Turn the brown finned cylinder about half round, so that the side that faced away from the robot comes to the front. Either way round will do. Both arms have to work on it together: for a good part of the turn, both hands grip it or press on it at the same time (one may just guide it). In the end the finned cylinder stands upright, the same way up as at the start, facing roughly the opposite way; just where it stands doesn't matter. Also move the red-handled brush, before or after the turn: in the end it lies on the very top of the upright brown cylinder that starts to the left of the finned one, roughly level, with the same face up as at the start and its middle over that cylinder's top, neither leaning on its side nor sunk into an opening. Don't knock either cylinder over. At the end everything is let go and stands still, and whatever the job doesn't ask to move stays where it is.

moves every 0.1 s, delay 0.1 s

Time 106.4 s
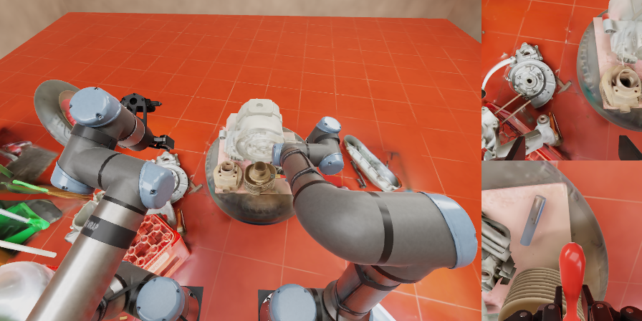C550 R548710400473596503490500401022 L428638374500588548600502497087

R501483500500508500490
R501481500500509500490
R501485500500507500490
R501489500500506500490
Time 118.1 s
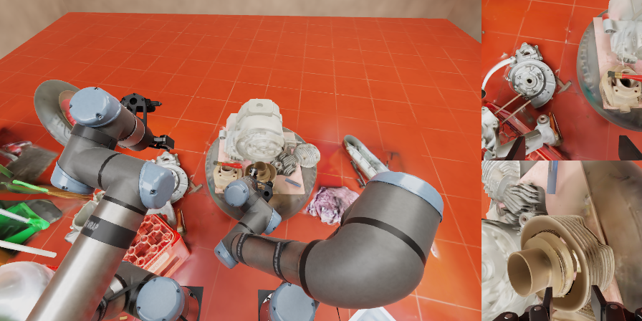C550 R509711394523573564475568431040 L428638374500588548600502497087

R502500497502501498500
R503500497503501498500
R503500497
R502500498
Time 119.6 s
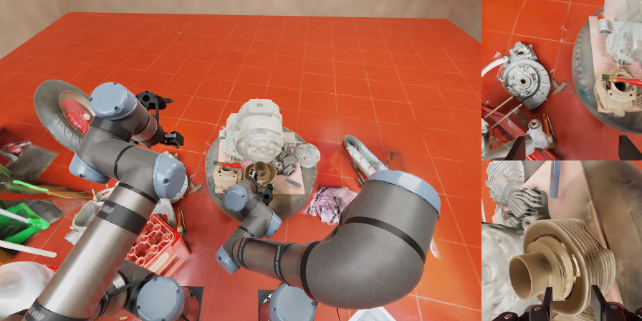C550 R510711393525571566475571434040 L436642382501589545600501496087

L608565566490501498500
L581550547493500499500
L604570549491500500500
L580555535493500500500
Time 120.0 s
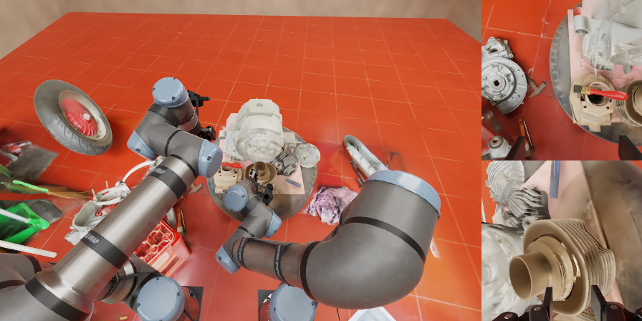C550 R510711393525571566475571434040 L458655399503592538600499496087

L604577536492500501500
L580561525494500500500
L600581523492500501500
L610596517492500502500
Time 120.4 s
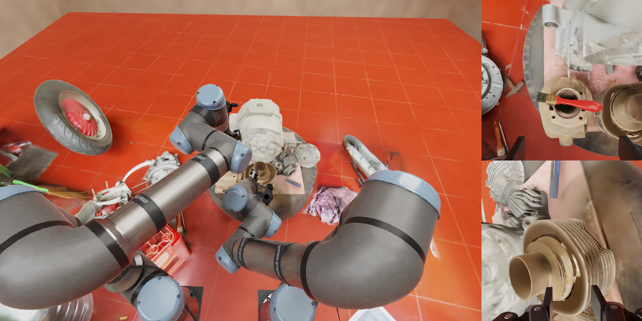C550 R510711393525571566475571434040 L480671408503595532600499496087

L590580511493500502500
L592586504493500502500
L581581499494500502500
L567568496495500502500
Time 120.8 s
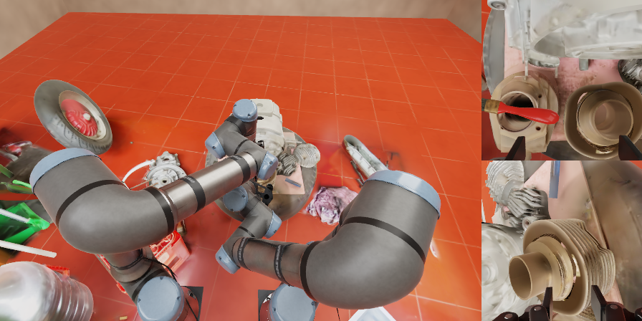C550 R510711393525571566475571434040 L503692412501597526600500496087

L547549496497500501500
L529531497
L516516498
L508508499
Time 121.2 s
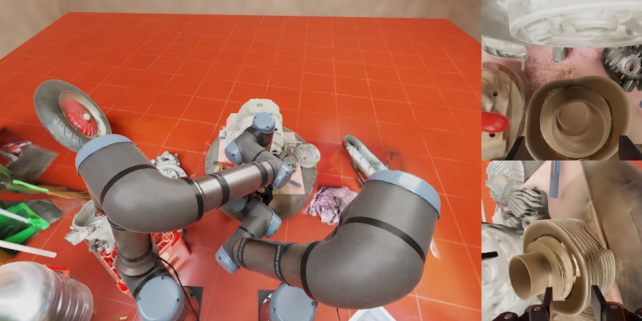C550 R510711393525571566475571434040 L515705412500597523600501496087

L504503500
L503502500
hold
hold
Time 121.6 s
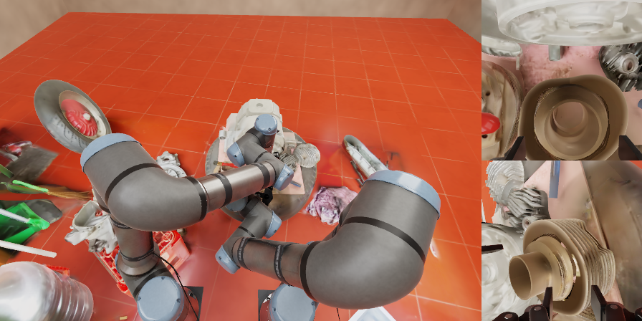C550 R510711393525571566475571434040 L517706412500597523600501496087

hold
hold
hold
hold
R501502503500500500460 L500503501
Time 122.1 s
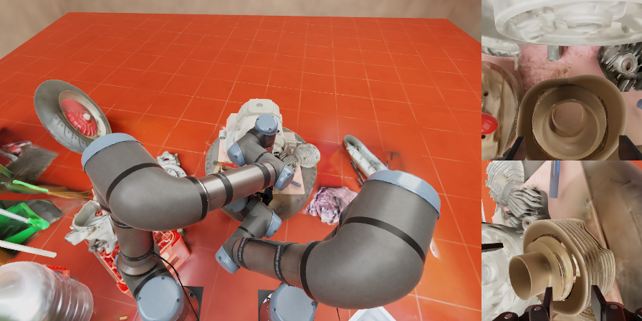C550 R510711393525571566475571434040 L517706412500597523600501496087

R502504505500500500460 L500507502
R502504505500500500460 L500507502
R502505506 L500510503
R502505506500500500470 L500511503
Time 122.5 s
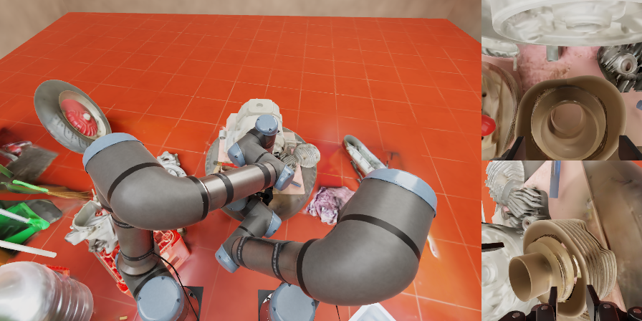C550 R511712394525571566475571434024 L517707412501597523600500496087

R502505506500500500484 L499512503
R502505506 L499512502
R502505506 L499511502
R502505505 L499510502
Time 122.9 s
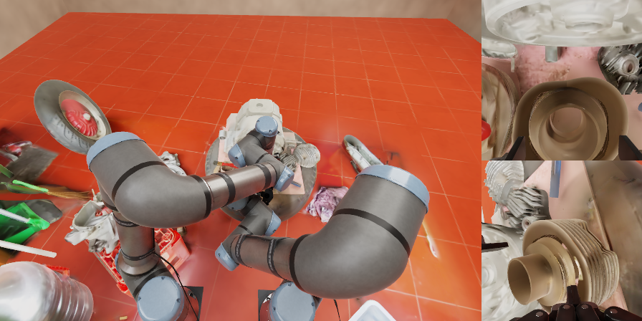C550 R511713395525571566476571434000 L518709413501597523600500496087

R502505505 L499510502
R502504504 L499509501
R502504504 L499509501
R501503504 L498508501
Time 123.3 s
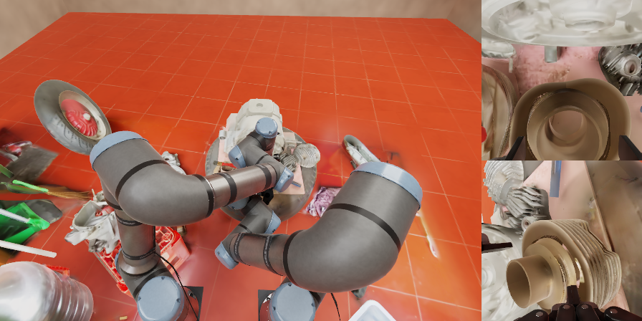C550 R512714396525571566476571434000 L518711413501597523600500496087

R501503503 L498507501
R501503502 L498506501
R501503502 L498506500
R500503501 L498506500
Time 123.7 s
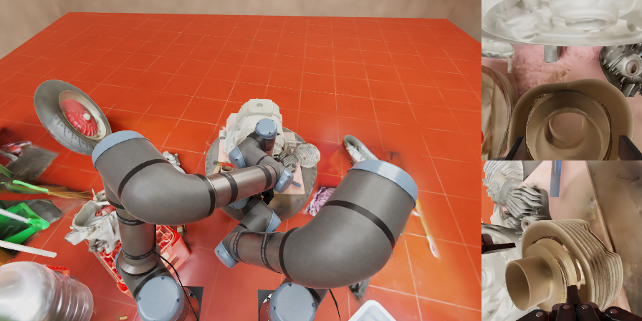C550 R512715397525571566475571434000 L518713414501597523600500496087

R500503501 L499506500
R500503501 L499506500
R500503501 L499506501
R500503501 L498506501
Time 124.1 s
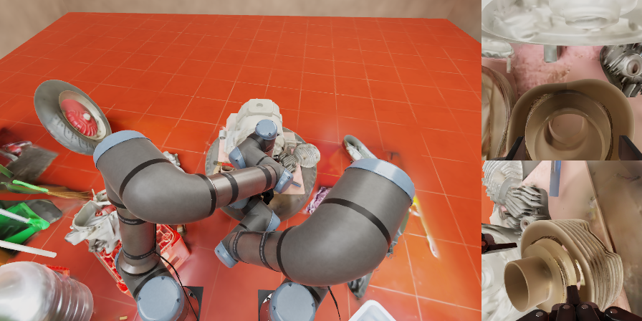C550 R512716398525571566475571434000 L518714414501597523600500496087

R500503501 L498506501
R501503501 L498506500
R501503501 L498506500
R501503501 L498505500
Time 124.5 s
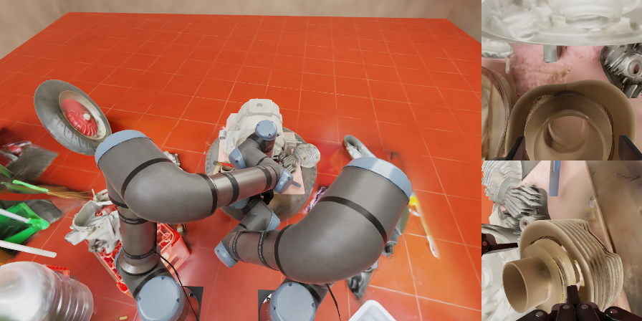C550 R512716398525571566475571434000 L518715414501597523600500496087

R500502500 L498504500
L498503500
L498503500
L499502500
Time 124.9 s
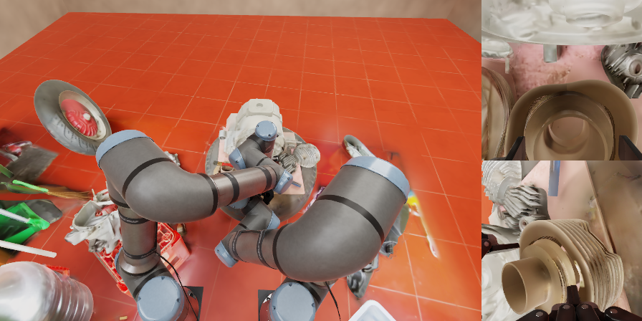C550 R512717398525571566475571434000 L518715414501597523600500496087

hold
hold
hold
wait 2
L500500500500500500460
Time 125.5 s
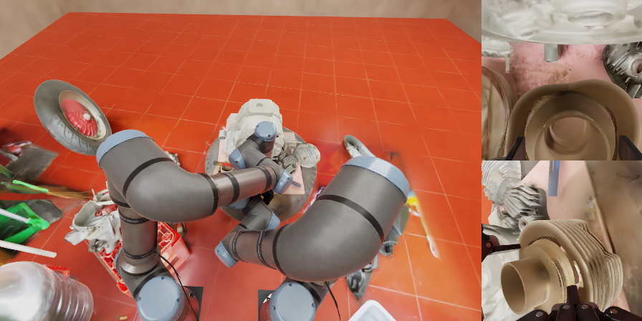C550 R512717398525571566475571434000 L517716414500597523600501496087

L500500500500500500460
L500500500500500500460
hold
L500500500500500500460
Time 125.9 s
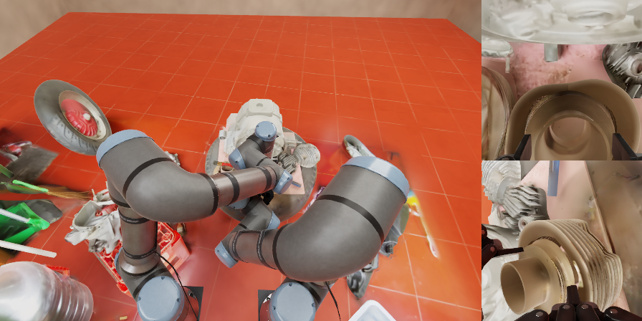C550 R512717398525571566475571434000 L517716414500597523600501496070

L500500500500500500460
L499499499500500500460
L499499499500500500460
hold
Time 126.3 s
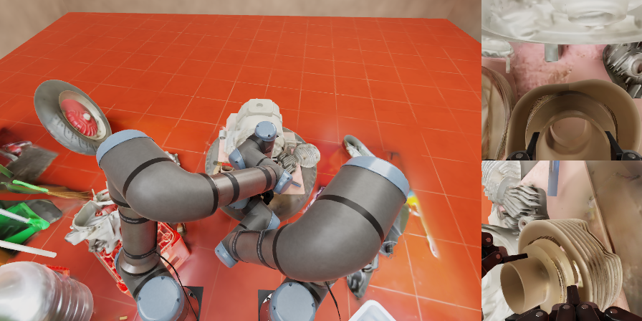C550 R512717398525571566475571434000 L517716414500597523600501496062

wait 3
L499496500
L499493500
L500489500
L500486501
L501486502
L503487503
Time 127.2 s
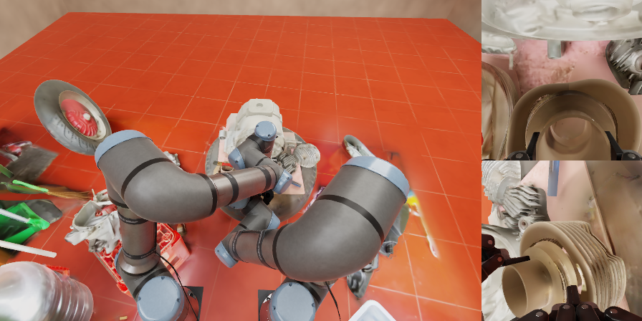C550 R512717398525571566475571434000 L516716413499598522600502496062

L503489503
L503491503
L503493503
L502495503
